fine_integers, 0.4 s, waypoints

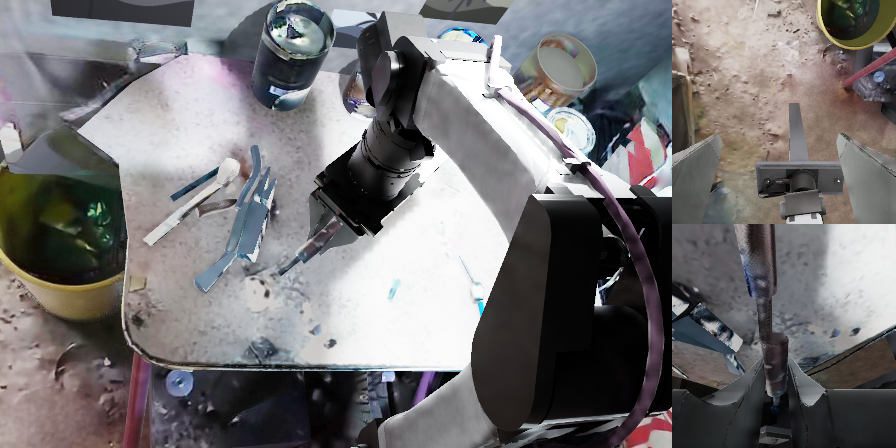R 254 -203 72, -6 1 -100, -78 -62 4, 16. L 277 272 315, 46 1 -89, 0 -100 -1, 87. Camera -3 7 711, 37 -31 -88, -12 -95 28
25441,-20317,7162,28122,-13585,-829,1572,27699,27218,31535,-30434,96,-7464,8700

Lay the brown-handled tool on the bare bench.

23197,-27277,6631,30954,-4777,26,0,27709,27212,31560,-30429,103,-7483,8700
